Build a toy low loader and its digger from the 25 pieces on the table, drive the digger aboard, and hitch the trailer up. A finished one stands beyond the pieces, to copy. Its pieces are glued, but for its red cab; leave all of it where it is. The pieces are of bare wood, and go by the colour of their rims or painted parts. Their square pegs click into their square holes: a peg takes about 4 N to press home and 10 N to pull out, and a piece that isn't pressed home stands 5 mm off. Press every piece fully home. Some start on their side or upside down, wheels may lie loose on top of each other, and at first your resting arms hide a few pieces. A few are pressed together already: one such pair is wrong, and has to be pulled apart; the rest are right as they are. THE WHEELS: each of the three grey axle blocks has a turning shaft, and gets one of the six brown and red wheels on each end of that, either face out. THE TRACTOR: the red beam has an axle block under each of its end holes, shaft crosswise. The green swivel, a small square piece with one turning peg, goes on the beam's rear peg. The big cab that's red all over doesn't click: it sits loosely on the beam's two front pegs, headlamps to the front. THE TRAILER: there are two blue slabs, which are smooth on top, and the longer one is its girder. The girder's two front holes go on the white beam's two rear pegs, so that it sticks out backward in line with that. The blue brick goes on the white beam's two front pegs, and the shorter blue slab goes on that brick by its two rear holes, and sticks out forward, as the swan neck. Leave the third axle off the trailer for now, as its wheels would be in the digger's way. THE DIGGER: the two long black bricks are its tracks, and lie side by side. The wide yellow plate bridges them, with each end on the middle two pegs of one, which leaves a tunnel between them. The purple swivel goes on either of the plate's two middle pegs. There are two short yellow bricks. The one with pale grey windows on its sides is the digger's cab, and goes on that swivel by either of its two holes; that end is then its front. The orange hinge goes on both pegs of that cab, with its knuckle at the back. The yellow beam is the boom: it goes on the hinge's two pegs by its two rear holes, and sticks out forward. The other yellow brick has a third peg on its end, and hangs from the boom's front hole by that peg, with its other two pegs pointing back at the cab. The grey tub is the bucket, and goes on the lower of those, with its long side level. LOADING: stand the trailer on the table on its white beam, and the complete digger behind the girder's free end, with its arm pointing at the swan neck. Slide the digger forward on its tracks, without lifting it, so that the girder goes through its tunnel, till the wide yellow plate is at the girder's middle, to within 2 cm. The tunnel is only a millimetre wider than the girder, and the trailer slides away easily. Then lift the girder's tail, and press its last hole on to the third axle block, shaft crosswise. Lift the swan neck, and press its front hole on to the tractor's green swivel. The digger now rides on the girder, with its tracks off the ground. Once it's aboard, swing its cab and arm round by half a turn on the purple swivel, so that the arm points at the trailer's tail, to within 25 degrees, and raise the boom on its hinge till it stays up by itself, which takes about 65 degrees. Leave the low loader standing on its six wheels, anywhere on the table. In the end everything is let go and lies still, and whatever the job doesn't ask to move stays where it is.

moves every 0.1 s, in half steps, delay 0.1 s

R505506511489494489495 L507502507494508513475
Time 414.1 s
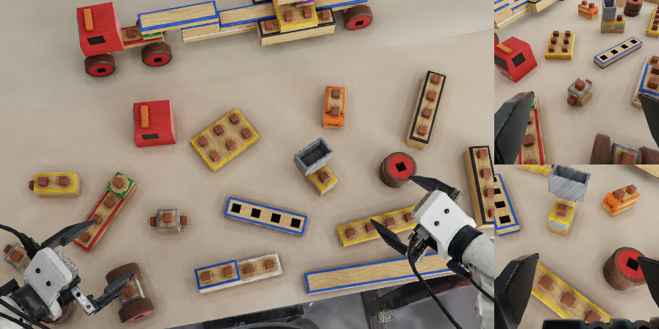C572 R555711308441552562564483575081e581695235 L458702290569536563566507425081e434694220

R510512519480486478495 L514502516487518525475
R517518524471484469500 L518506520482522534486
R520524522469484468500 L518512518480522534500
R522524523467484468500 L516514516478520534500
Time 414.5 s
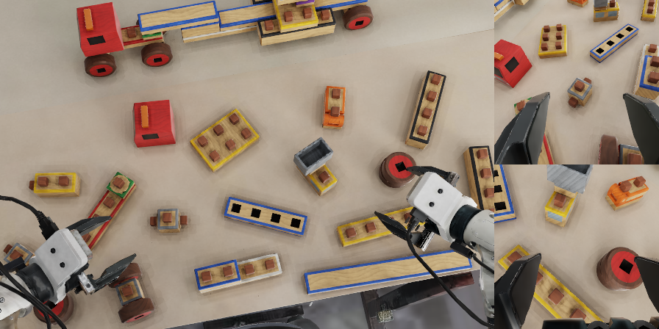C572 R556711313445567549553483583076e583689244 L461701294568552551553513416057e430688227

R522526523467484468500 L514514516478520534500
R524528521468486466500 L514516516476520534500
R526530521468486466500 L512518515476520534500
R530528520468486464500 L510522515476518536500
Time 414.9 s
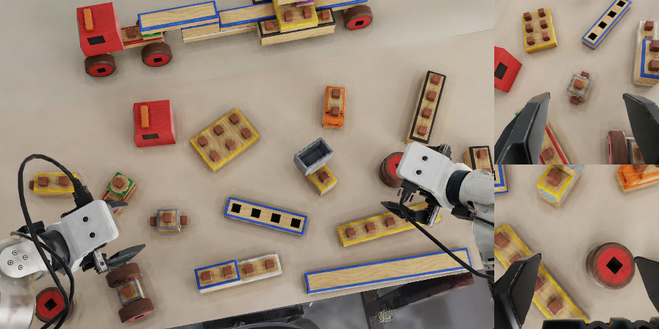C572 R557714318454584530540489591076e582682257 L465701297562570536536514408056e427679240

R532526520468484464500 L508526515476518537500
R530526520468484464500 L506534515475518539500
R530524521468484464500 L504538515475518539500
R527518511479492473500 L502548516477518540500
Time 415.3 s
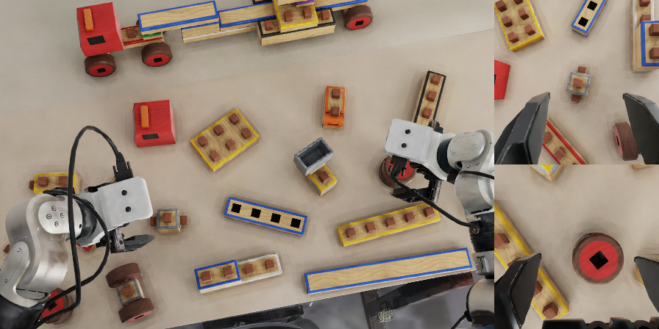C572 R560717323469594511528498596076e577679269 L469704300549585518520509402056e430673253

R522510500490498485500 L502554520479516540500
R514502498497500494500e504480500 L496538516487510527500
R506494503e504478502 L492534513494506519500e512484521
R502492504 L493530511498504514500e507484513
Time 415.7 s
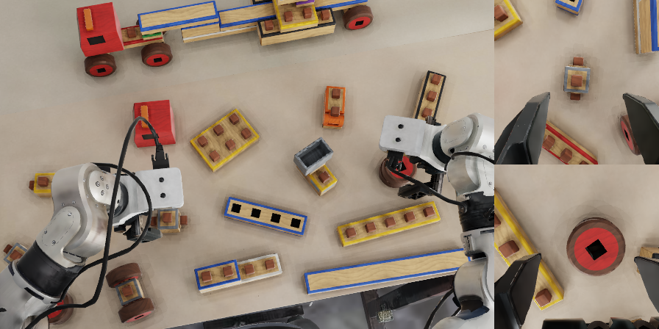C572 R562720323476597504526502597076e574677273 L469712302534594505510502401056e435673262

R500494504 L503528512497506510500
R501490508 L503526510497504508500
R501488510 L500516514501502506500
R501488508 L498510516503502508500
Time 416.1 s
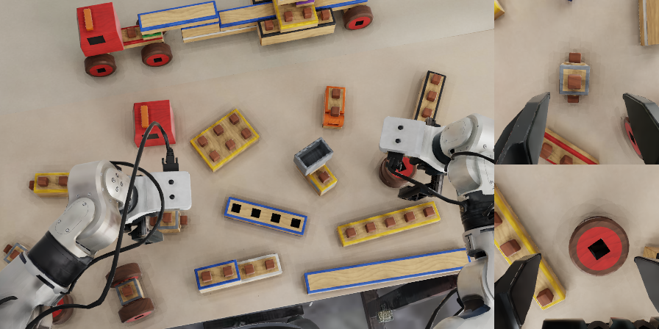C572 R562720322476597503526504597076e574676273 L470718302530595499506497400056e436672264

R501488508 L500508516503502506500
R499488508e502480502 L500508514503502506500
R501488508e502478502 L498506514503502506500e507486509
R499490506 L498504514504502504500e505484509
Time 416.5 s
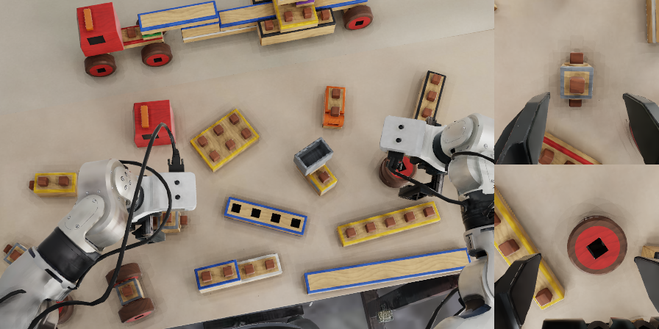C572 R563720322476597504526503597076e574675273 L470721303526597498504497400056e437673265

R497492506 L501500510
R501488508 L499498510
R501486510 L501492512
R503486510 L501490512
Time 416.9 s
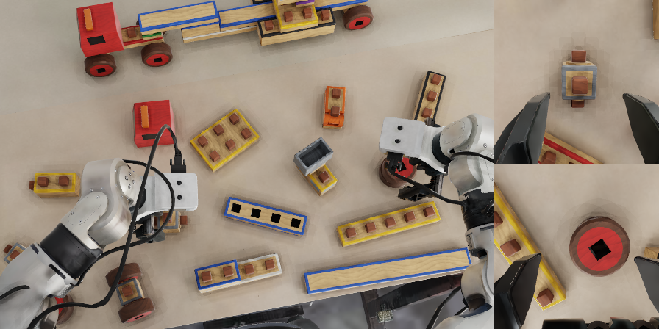C572 R562720322476597503525504597076e574674273 L470722303526597497504496400056e438671266

R503486510 L503490510506500501500
R501488508 L503490510506500501500
R501488508 L501490512506498501500
R501488508 L501488512
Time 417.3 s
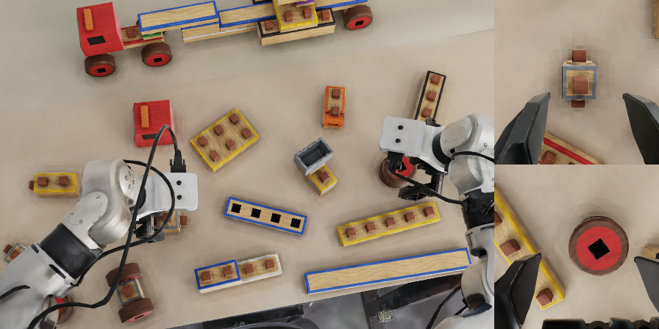C572 R562720322476597503525503597076e574674273 L470722303525597497504496400056e438671266

R501488508 L501488512
R501488508 L503488510
R501488508 L503488510
R501488508 L503488510
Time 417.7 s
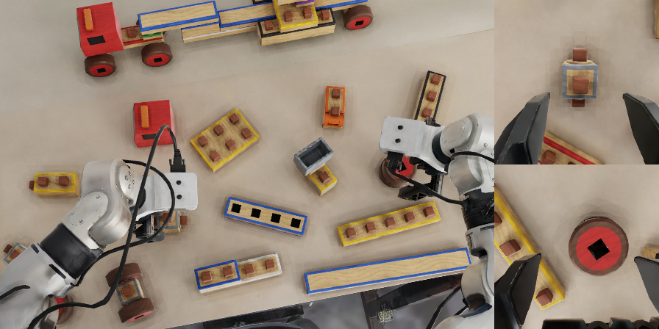C572 R562720322476597503525503597076e574674273 L470722303525597497504496400056e438671266

R501488508 L501488512
R501492506 L501488512
R502494504 L501488512
R502494504 L501488512
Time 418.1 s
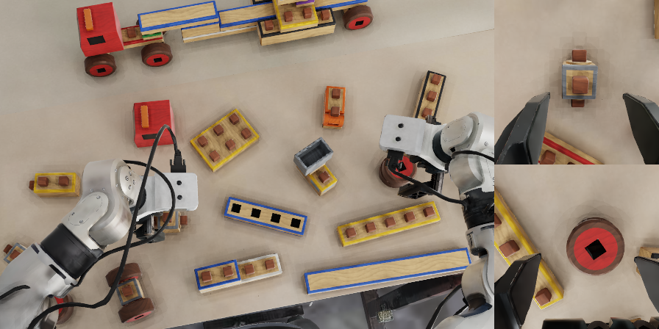C572 R562719323476597504526502597076e574673273 L470722303525597497504496400056e438671266

R502496504 L501488512
R502496502 L501492508
R502496502 L501494506
R502496504 L502496504
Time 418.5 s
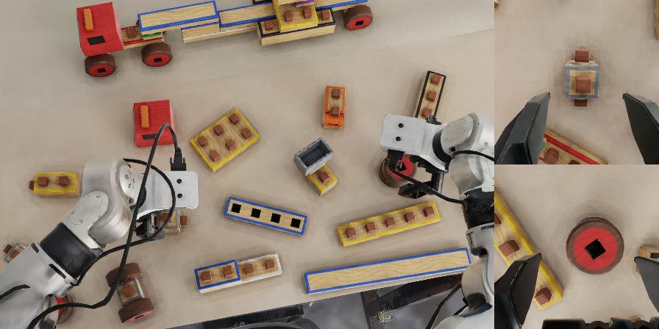C572 R562719323476597504526502597076e574673273 L470721304525597499504498400056e438671266

R502496502 L502496504
R502496502 L502496504
R500496502 L500496504
R502496502 L502496504
R502496502 L502496504
R500496502 L502496504
R502496502 L502498504
R502496502 L502498504
R502496502 L502496502
R502496502
R500496504
R499508510 L506514503502502498500
R498520516 L512530503
R498528514 L512538503
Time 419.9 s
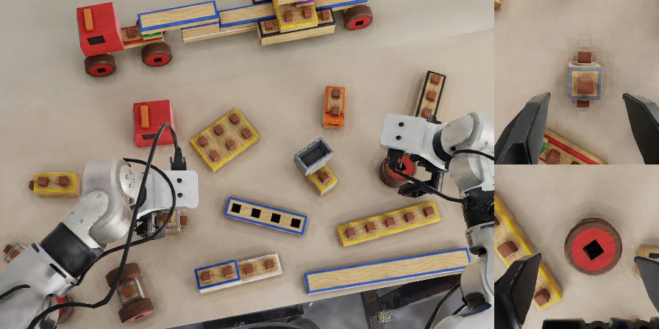C572 R562721324475597504526502596076e573674274 L471723304526597499503498400056e438672266

R501526510 L507536505
R501520506 L502528502
R500518502 L500520500
R500512500502500498460 L498512500500502502460
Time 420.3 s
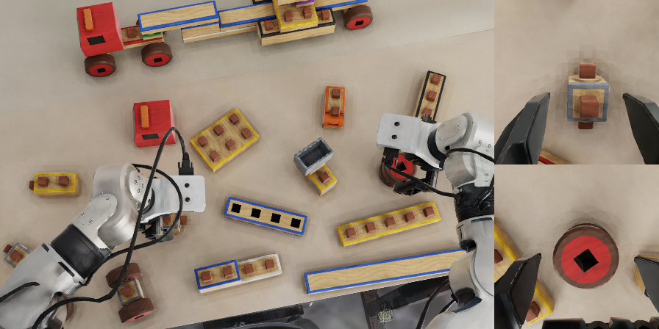C572 R562724325475597505527501596076e571676275 L472728304527596499504498400056e439675267

R500508498500500498460 L500508500500502502460
R498502498500498500460 L500506500500502502460
R500500500500500500460 L498504500500502502471
R500500500500500500460 L498504500500502502471
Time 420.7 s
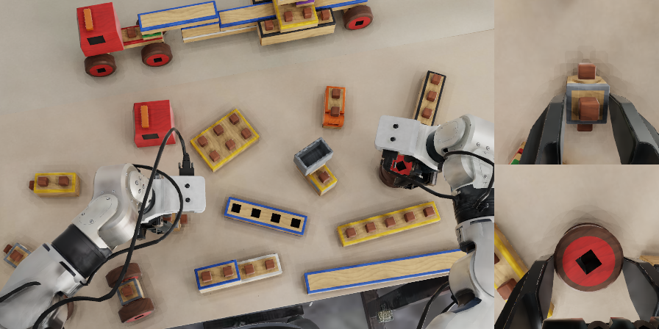C572 R562725325475597506526501596051e571676275 L472728304526596499503498400030e439675267

R500500500500500500460 L500504500500502502471
R500492500 L500496500
R500484500 L498488500
R500460502 L498462498
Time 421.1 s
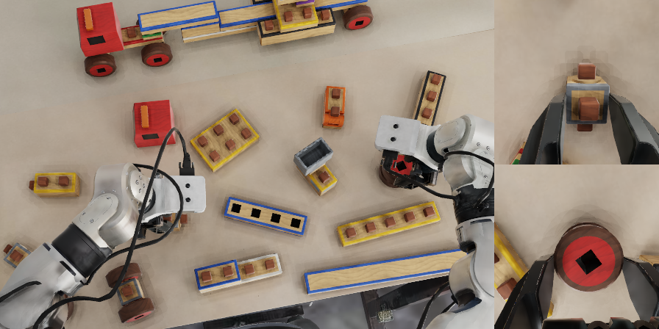C572 R562724325476597505527501596051e572675275 L472728305526597500503499400030e439674267

R498436502 L500440498
R498450502 L502456496
R496478500 L502482496
R496494502 L500498496
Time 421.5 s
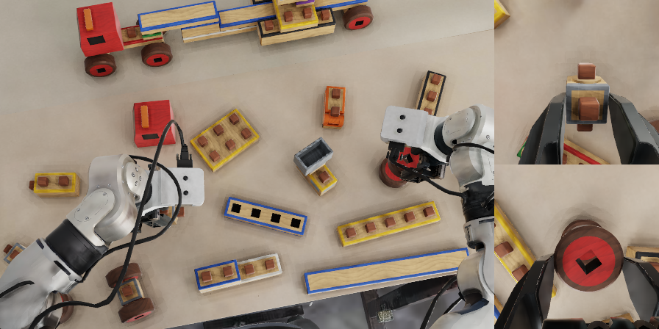C572 R562717325476597506527501596051e573672274 L472720305525597500502500400031e439671267

R498496502
R498496502
R498496502e500490500
R498496502
hold
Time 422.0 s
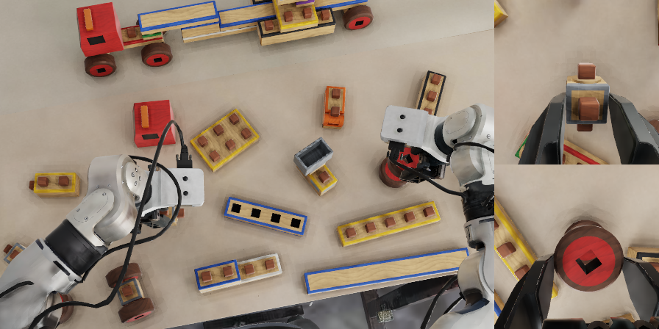C572 R562716325475597506527501596051e573672274 L472720305525597500502499400031e439671267

hold
R498498502
R500496504
R500498502
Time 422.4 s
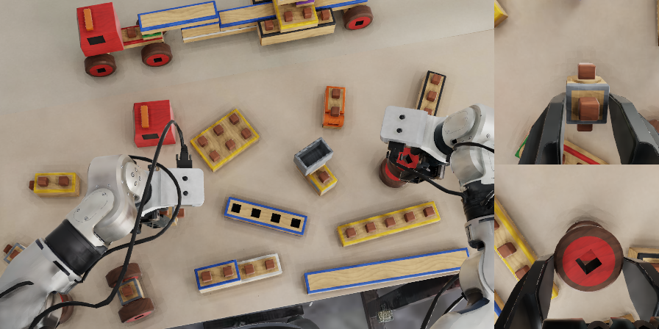C572 R562717325475597505526501596051e573671275 L472720305525597500502499400031e439671267

hold
hold
hold
R466480496498502514490 L517478510504496484490
R430460492495506530490 L534458520507494471490
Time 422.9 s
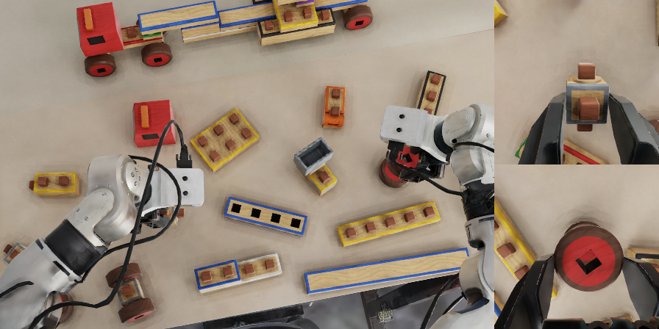C572 R561716325474596506527502596051e573671275 L473719305527596500503499400031e439671267

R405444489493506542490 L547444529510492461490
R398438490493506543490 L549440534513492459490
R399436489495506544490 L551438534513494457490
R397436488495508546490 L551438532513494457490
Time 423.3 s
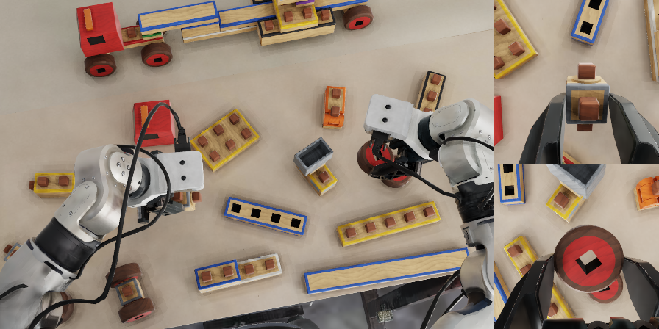C572 R545706323452588504529512595051e572670275 L481710310549587507508504400031e439671267

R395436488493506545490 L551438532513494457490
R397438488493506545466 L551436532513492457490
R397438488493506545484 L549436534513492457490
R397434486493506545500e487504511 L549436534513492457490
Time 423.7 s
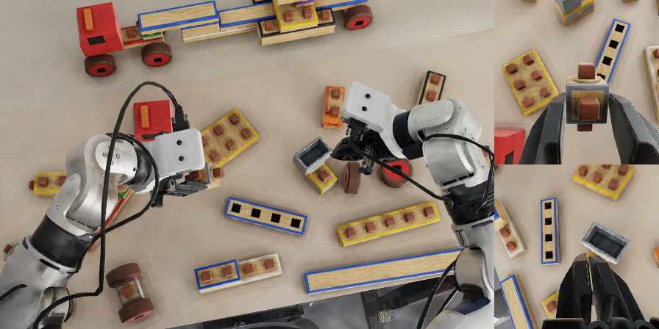C572 R528696322431572504529523593000e571670276 L489700315568571516514508401031e440673268

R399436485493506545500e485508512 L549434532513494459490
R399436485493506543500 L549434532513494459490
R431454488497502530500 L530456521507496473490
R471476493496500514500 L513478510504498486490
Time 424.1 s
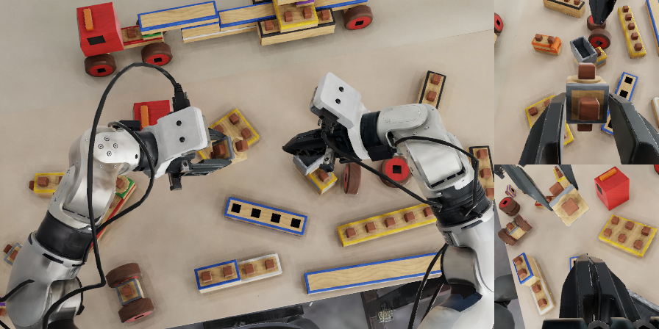C572 R512687320416554505526533591000e569672278 L497690321582553523520511403031e442675270

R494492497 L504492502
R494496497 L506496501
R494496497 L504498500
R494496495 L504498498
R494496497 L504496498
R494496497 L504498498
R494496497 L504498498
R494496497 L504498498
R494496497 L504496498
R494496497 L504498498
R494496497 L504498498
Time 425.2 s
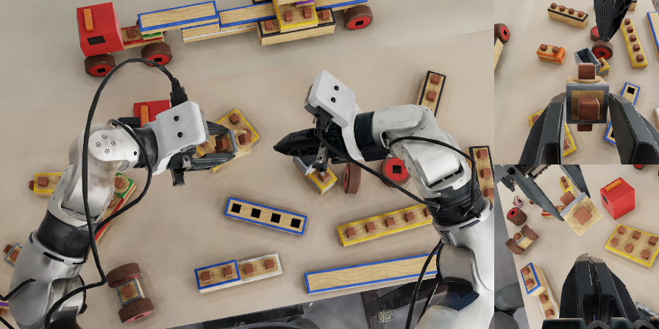C572 R511686320415553505526534590000e568672278 L497689321582552523521511403031e443675270

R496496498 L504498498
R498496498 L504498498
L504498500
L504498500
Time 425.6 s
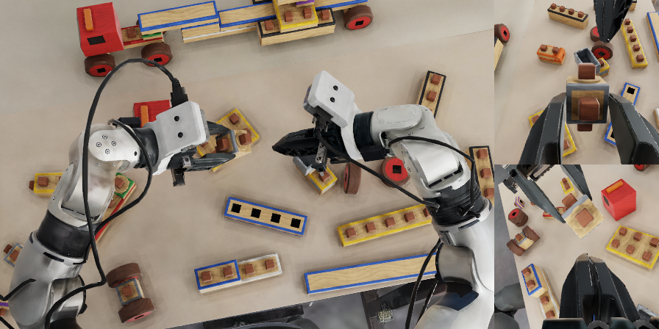C572 R511686320415553505526534590000e568672278 L497689321583551523521511403031e443675270

hold
R522520499505496491540
R546540501508492481540
R550546504511492477540
R554552504509492477540
R562558505509492475532
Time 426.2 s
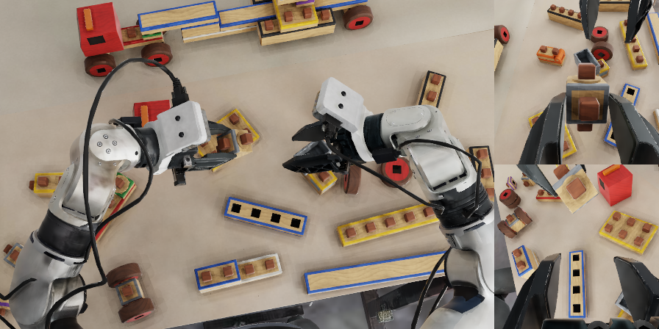C572 R518691320420560503524527593058e571672276 L498689321583551523520511403031e443675270

R558552505509494475518
R560552505511492475505
R564556503511492473500
R558550505511494475500
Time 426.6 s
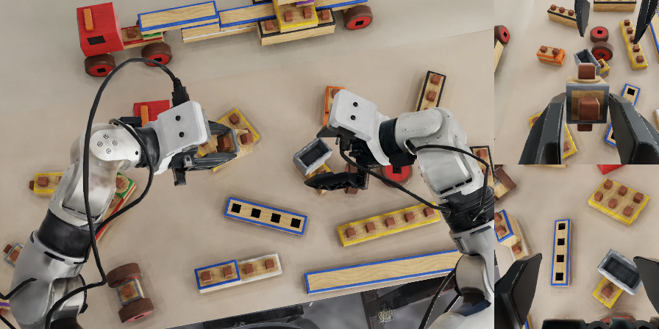C572 R528700320429571503522518596075e573672274 L498689321583551523520511403031e443675270

R560550505509492475500
R560550505509492475500
R560550505509494475500
R542534501506496483500
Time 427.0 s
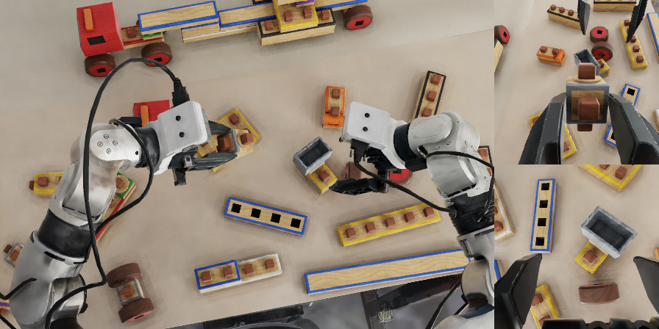C572 R536708321439579504519510598075e574673273 L498689321583551523520511403031e443675270

R536528500504498486500
R536526500504498486500
R536528500504498486500
R532524502503498488500
